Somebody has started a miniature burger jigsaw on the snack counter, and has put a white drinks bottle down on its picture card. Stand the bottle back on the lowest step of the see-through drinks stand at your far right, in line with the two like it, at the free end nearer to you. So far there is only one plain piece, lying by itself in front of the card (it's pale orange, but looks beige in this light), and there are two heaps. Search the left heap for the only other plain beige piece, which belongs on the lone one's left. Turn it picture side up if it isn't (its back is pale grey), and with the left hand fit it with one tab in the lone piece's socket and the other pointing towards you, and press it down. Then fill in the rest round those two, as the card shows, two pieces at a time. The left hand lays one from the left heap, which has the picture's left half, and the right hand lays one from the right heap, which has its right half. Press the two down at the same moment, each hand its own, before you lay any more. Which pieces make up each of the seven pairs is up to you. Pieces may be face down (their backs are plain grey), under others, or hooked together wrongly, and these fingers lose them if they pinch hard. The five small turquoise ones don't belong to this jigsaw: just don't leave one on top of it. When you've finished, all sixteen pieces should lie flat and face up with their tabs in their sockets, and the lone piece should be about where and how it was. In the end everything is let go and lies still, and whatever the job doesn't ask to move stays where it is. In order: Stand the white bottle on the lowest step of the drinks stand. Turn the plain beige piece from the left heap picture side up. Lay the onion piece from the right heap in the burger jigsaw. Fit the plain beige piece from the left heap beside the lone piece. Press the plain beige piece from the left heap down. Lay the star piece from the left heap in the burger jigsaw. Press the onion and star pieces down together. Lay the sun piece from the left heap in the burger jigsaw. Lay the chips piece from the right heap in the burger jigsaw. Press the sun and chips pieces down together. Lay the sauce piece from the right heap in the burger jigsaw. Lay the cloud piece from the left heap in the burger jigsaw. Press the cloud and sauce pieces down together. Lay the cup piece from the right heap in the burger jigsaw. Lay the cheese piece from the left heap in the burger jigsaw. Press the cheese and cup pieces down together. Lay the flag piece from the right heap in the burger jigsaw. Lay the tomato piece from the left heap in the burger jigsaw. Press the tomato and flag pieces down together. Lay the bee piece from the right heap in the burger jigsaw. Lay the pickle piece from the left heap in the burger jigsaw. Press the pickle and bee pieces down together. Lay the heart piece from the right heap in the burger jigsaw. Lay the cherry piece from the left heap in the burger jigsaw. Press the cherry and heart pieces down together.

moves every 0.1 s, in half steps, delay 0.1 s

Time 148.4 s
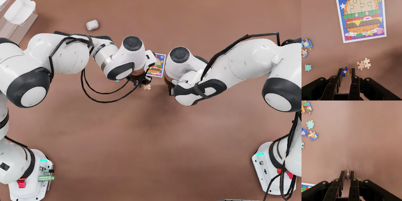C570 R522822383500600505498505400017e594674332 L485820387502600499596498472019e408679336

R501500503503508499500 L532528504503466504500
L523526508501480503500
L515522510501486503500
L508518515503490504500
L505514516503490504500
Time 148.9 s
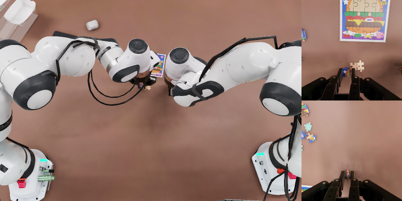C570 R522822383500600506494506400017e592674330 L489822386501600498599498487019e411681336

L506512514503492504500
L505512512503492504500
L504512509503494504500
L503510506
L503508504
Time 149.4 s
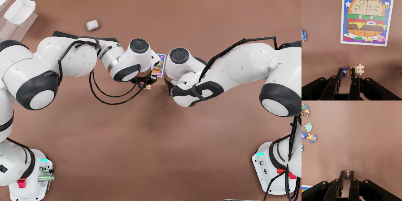C570 R522822383500600506494506400017e592674329 L489823387501600499600499490019e413682336

L500502504
L498498504
L495496504
L495496502
L495498502
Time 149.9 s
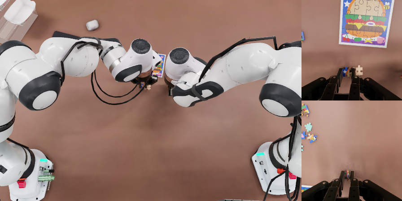C570 R522822383500600506494506400017e592674329 L490824387500600499600500491019e414683336

L496498500
L496498500
L496498500
L496498500
L496498498
L496500498
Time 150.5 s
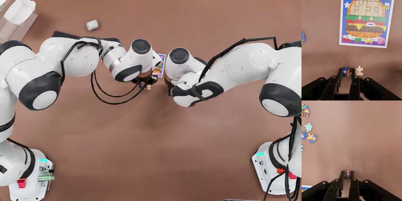C570 R522822383500600506493506400017e592674329 L490825388500600500600500491019e414683336

L496502498
L496504498
L496506498
L496506498
L496504498
L496504498
L498504499
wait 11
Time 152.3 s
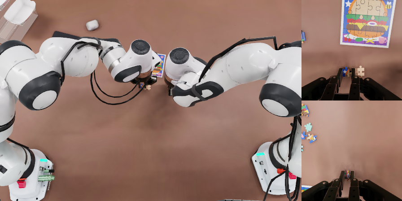C570 R522822383500600506493506400017e592674329 L489825387500600500600500491019e414683336

L500500500500500500507
L500500500500500500507
L500500500500500500506
hold
hold
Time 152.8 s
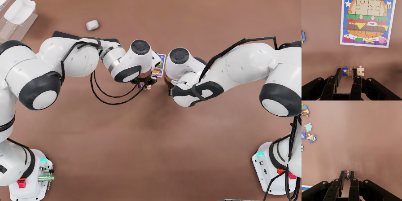C570 R522822383500600506493506400017e592674329 L489825388500600500600500491026e414683336

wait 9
L500490500
L500480500
L500482500
L500484500
L498478499500484500474
Re490500485 L496472498500470500474
Re488500484 L492468498500448500476
L488464496498432499491
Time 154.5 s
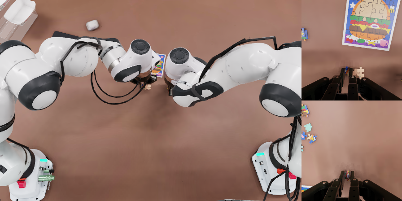C570 R522822383500600506492506400017e592674329 L489824388500600500600500500004e413683336

L480466494497418501500
L477468488497410501500
R503502504 L474472481497402501500
R504500505 L473472479496398500500
L476476478490398493500
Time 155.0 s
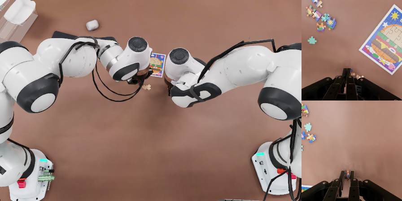C570 R522822383500600506493506400017e590674327 L486822389499600501586500552000e413681334

Re490502488 L475478480485398485500
Re489502487 L476482485481404472500
R497502496 L475484487477408463500
R466500495 L474484489481414456500
R439498495 L475484487482418454500
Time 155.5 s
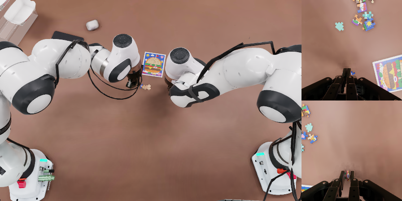C570 R522821383500600507494507400017e589675325 L484822388514599495539500592000e410678333

R399500498499500497500 L479484484490430456500
R364504500 L483484484493438458500
R363518502 L484492487497460471500
R375532505e414574499 L486500488500478484500
R416538509499506497500e431562502 L492504494499492493500
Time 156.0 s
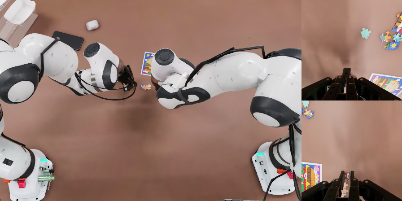C570 R506818380499600507497507400017e584678324 L481821387540592501497501600000e401676337

R453534516500506496500 L499504497
R479524518 L505504496
R491514518 L506504497
R494506515 L506504497
R494504511 L506504497
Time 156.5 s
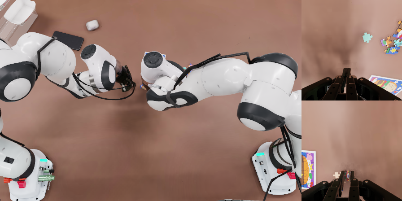C570 R498822380500600507496507400017e577684323 L479821387541591502494501600000e399676338

R493506510 L505504498
R494508506 L504502500
R495510504 L505502503
R499508502 L504500505
L504500505
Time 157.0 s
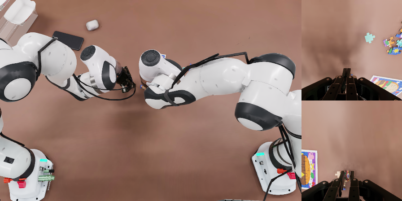C570 R497823382501600507494507400017e576685324 L480822386542591501494501600000e399676339

hold
R501494498
R501494498
R501494498
R503496499
R503496499
R503496499
R503496499
R503496499
R502498496
R502500496
R500502496
R500504496
R500504496
R500504496e494502490
R500504496e494502490
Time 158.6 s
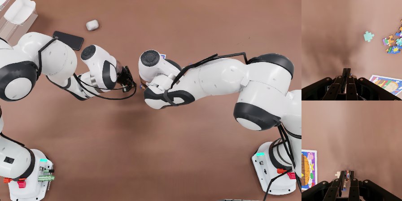C570 R497824382501600506494507400017e576685324 L480822387542591501494501600000e399676339

R500504496
R500506496
R502506496
R503508499
R504506502
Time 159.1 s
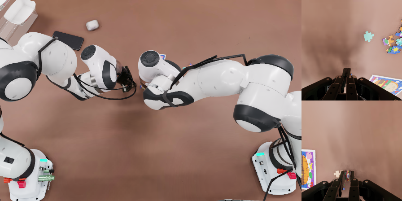C570 R497823381501600506493506400017e575685323 L480822387542591501494501600000e399676339

R503506504
R501504503
hold
hold
hold
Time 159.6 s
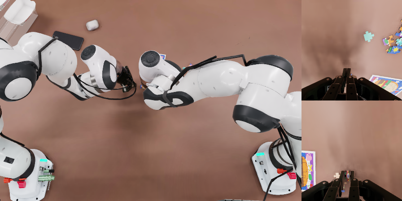C570 R497824381501600506494506400017e575686323 L480822387542591501494501600000e399676339

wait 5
R497500501
hold
hold
hold
hold
R498500499499500502507
R498500499499500502507
R498500499500498500507
hold
hold
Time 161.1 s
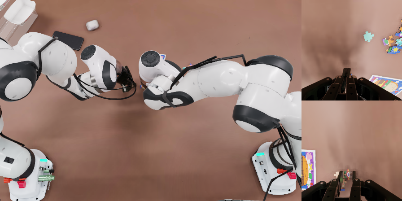C570 R497824381501600506494507400024e575686323 L480822387542591501494501600000e399676339

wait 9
R501490503
R501480503
R501480503
R502480501499500502500
R502472501503494520476 L520494501
R500462500505490537476e547456505 L541490504
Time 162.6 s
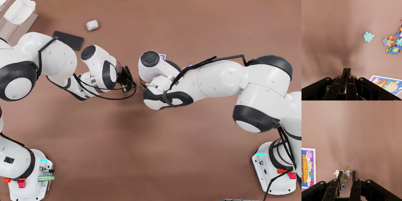C570 R496823382500600507495507400024e576685324 L480822387542591501494501600000e400676339

R504464497506486557477e568450534 L560494507
R516472488502484560493 L576500511
R528474490503488549500 L563504509
R531482494502492535500 L543510509
R522490496501494528500 L525516509
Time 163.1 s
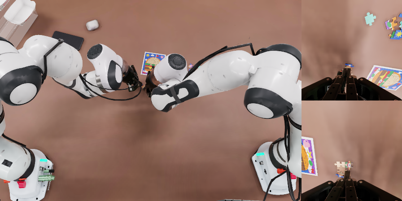C570 R493822382467594508502510400000e583682332 L488819387543590502495500600000e403677337

R514492494500498516500 L515520510
R508496493500500509500 L512520511
R504500493 L515518510
R499500488 L516516508
R499498488 L513512505
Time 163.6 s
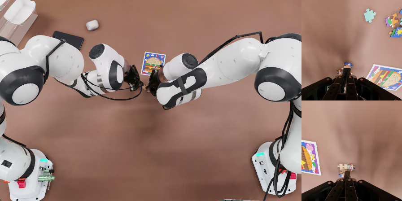C570 R495821383458591507504510401000e590682342 L489820388542591501495501600000e404677337

R502498492 L509506500
R504500493 L504500500
R505500496
R505500498 L497494501
L496496500
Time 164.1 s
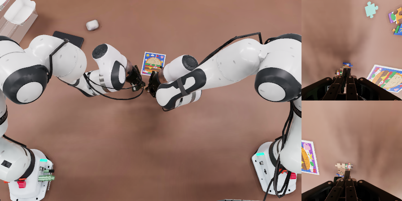C570 R495821382458590508503510401000e590682341 L491822388542591501494502600000e406679339

L496496500
L496496500
L496496500
L496496500
L496496498
L496496498
R500500500 L496498498
R503504499 L495502497
R503508499 L496504495
R503512499 L494508494
R503514499 L495510493
R503516499 L495514493
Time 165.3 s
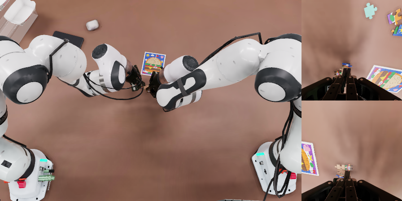C570 R495821381458590508503510401000e590682341 L490822388542591501494501600000e406679339

R502518501 L498514492
R500522500 L499516493
R504522500 L500518491
R505524498 L499520488
R510524498497500501500 L500524487498500499500
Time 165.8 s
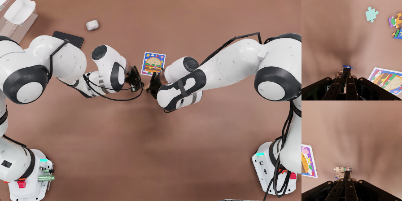C570 R496823381458590508503511401000e590683342 L489823388541591502494501600000e406679339

R510522498496500498500 L499526486496500500500
R506518501 L501522489
R502514501 L502520492
R500512500 L503516495
R500512500 L505516496
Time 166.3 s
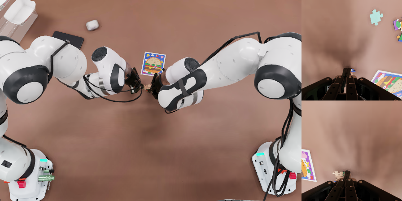C570 R498824381458591508503510401000e591684343 L489825386541591501494501600000e406680339

R500512500 L505514496
R500512500 L505514496
R497500501499500502500 L507500499499500497500
R492486502 L507486504500500496500
R489474503 L508474506
R484462505 L508462511
R488454505497498501500 L505456512
R492448502493496501500 L502450510502500496500
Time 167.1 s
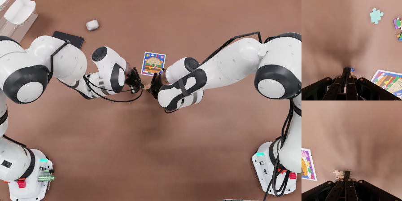C570 R497823381458590508503510401000e591683343 L489824386541591501494501600000e406680339

R501442503488496501500 L494444506
R505438503487494500500 L489440503
R508440506487494500500 L484442500500498500500
R509442505487494500500 L480444496
R504456502490496502500 L481458492
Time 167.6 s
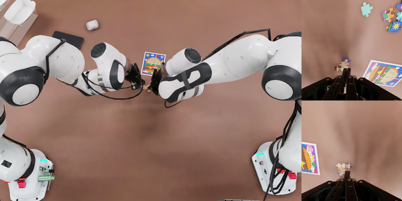C570 R498817381459591501506503400000e595679341 L490818389543590503494499600000e404677337

R500468500495496502500 L483468489
R496478498 L486476488
R496484495 L488482489
R496484495 L490482490
R496484495 L491482491
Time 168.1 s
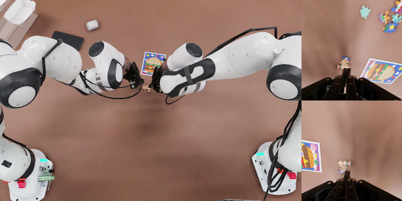C570 R498814382458591498507501400000e597677340 L489815389543590504493499600000e403675334

R498484499 L493482492
R499486502 L494486494
R501490503 L496492495
R499496502 L496498498
L497504501
